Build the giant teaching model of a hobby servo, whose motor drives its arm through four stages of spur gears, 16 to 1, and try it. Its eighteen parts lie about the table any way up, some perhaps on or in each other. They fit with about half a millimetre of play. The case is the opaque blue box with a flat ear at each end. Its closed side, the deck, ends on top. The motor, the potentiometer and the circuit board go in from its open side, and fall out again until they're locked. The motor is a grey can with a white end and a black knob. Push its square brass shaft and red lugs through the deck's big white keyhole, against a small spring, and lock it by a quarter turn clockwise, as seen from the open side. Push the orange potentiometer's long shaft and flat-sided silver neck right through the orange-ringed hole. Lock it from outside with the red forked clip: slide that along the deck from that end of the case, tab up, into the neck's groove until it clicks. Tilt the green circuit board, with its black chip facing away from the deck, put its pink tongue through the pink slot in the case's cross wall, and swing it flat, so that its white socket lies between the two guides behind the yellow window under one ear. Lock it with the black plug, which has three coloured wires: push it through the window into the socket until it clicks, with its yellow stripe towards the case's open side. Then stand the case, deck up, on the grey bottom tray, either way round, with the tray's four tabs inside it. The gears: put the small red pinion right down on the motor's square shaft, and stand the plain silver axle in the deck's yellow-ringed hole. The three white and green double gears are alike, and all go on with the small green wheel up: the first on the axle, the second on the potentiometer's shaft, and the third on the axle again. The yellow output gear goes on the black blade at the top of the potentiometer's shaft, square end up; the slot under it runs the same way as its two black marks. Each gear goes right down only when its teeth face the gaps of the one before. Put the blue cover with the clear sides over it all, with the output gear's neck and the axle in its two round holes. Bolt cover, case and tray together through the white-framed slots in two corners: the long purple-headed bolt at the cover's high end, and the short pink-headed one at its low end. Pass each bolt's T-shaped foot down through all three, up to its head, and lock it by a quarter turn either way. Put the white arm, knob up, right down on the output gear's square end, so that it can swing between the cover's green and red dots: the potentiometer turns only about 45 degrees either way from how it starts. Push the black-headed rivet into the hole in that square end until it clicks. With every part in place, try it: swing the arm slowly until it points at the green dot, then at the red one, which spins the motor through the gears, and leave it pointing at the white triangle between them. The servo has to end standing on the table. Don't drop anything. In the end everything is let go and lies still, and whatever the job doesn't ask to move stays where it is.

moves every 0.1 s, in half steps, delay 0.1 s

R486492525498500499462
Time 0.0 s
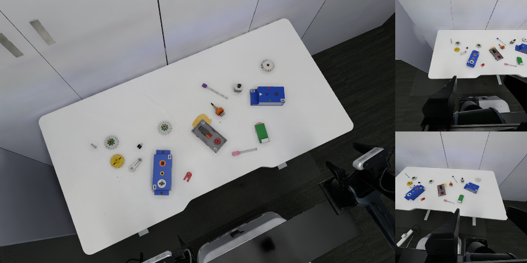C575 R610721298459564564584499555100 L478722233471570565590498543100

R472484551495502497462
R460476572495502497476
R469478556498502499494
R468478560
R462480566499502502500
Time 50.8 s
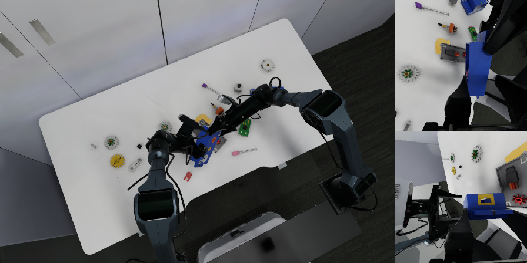C575 R519771325428553456551584517070 L506769313552584515576463447061

L513520506
L511518505
L507512503
L505506504
L503504504
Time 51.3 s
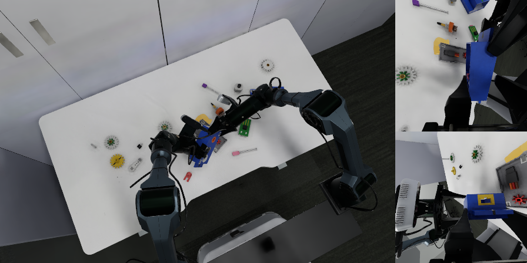C575 R519771325427553456551584517070 L507772314552584515576463447061

L504504502
L504504502
L502504501
hold
hold
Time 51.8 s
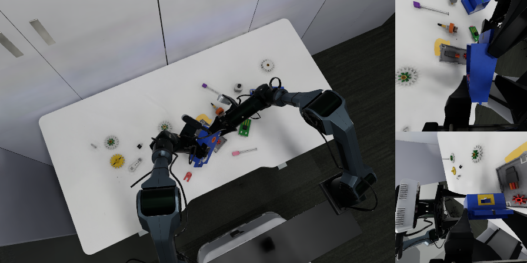C575 R519771325427553456551584517070 L507772314551585516576464446061

hold
hold
hold
hold
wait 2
L500500500500500500469
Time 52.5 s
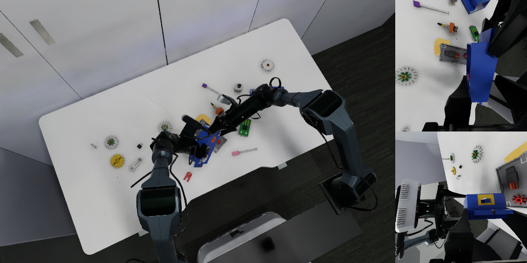C575 R519771325427553456551584517070 L507772314551585516576464446061

L500500500500500500469
L500500500500500500483
L500500500500500500486
L500500500500500500486
L500500500500500500486
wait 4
R501500498500498500514
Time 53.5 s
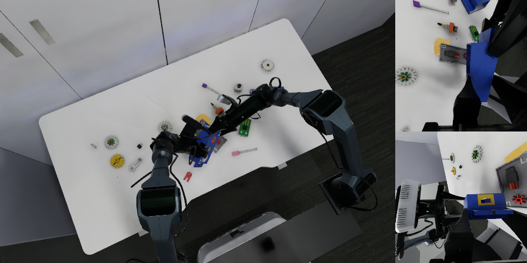C575 R519771325427553456551584517070 L508772314551585516576464446046

R501500498500500500514
R500500500500500500510
R502508501 L501496503
R502508501 L501496503
R502508501 L501496503
R502508501 L501496503
R502506501
R502506501
R502506501
R502506501
R502506501
R502504501
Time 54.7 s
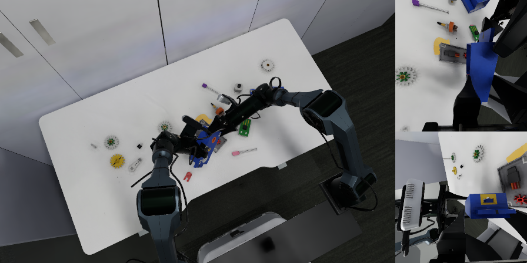C575 R518770325427552455550585517082 L508773314551585515576464446046

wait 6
R515492509
R531480519
R545470528
R550460530
R545458530509496491500
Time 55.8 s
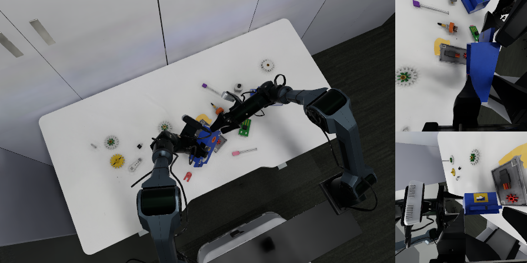C575 R524768329427553457551584517082 L508773314551585516576464446046

R541460530520492481500
R541470546528490473500 L502500501507508510490
R541480568532492469500 L505498503513518519490
R542492586534496470500 L505498504519524526490
R543498593534498470500 L504498506522524528490
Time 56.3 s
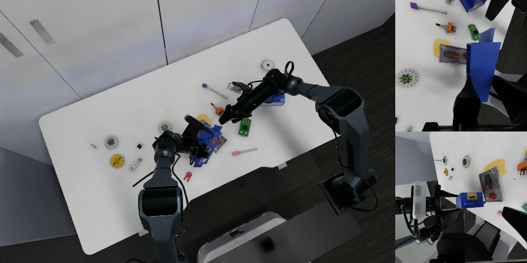C575 R532764338440570462562571533082 L509772314547587515574471439046

R535500581527498475500 L499500506518518524490
R533504580526498477500 L498502504518518522490
R533512584524498478500 L497504501518518522490
R533518580522498477500 L497504501517518521490
R536522583522498477500 L497502505518520522490
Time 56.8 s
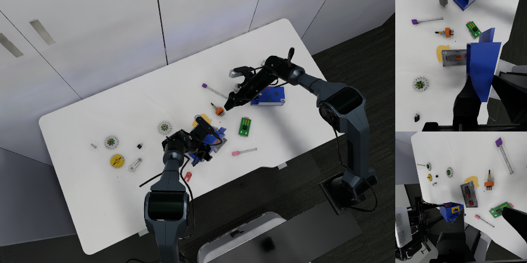C575 R538766354453585475570553547082 L510772315537591519568488427046

R537524581523498475500 L497502505518520522490
R535522576522498477500 L497500505518520522490
R532528577523496473500 L498500504520522523490
R532532579526494473500 L497500505523524526490
R526526563522496477500 L497500505519520520490
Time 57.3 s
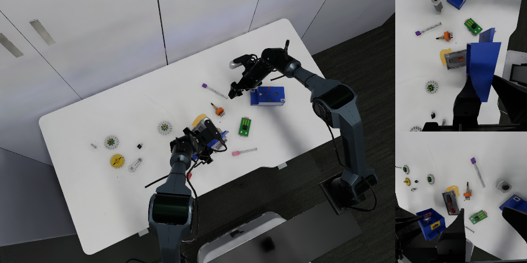C575 R544772369467594489575533558082 L511772315528593524557504418046

R525530560523496475500 L497500507521522521490
R519532558525498474500 L497500507523524522490
R515524549523498480500 L497498507519520520490
R508528539525498479500 L498498508521522521490
R501528536527498480500 L498496508522522519490
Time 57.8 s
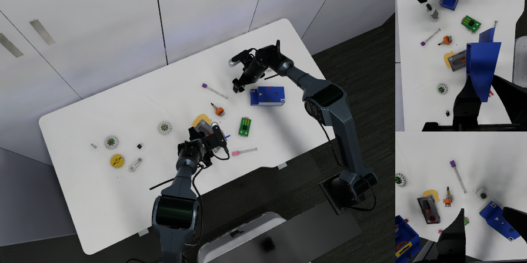C575 R549780378484599499576513564082 L511772315521593530542520411046

R498522532526498481500 L498496508519520516490
R495510524519500489500 L498496508522524519490
R495498520512500497500 L498496508525530523490
R492492516508502502500 L500496509528534524490
R493490514506502501500 L501494512529534523490
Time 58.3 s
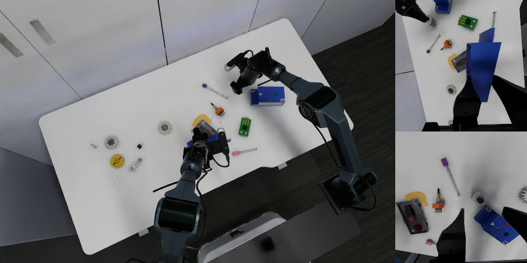C575 R549784380492599508575501566082 L511772316515591538522534409046

R496490514506502501500 L503492512532536522490
R496490514506502501500 L505492513531538519490
R496492509 L503492512531538519490
R497492507 L503490512532538517490
R497494505 L503488512533540515490
